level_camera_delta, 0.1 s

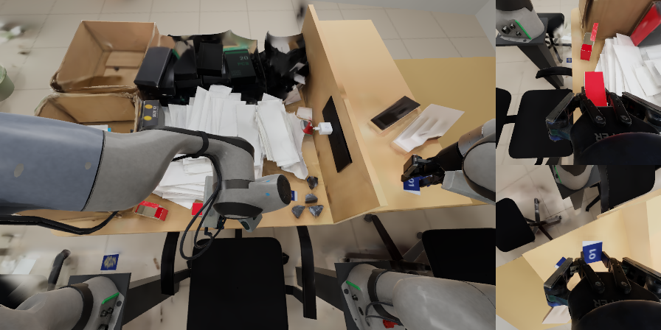R 476 520 184, -1 100 -1, -95 0 32, 45. L -126 697 132, -65 76 1, -1 -2 100, 43. Camera 793, 2 92 40, 100 -3 0

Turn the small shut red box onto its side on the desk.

R500500500500500500460 L500498497498500500460
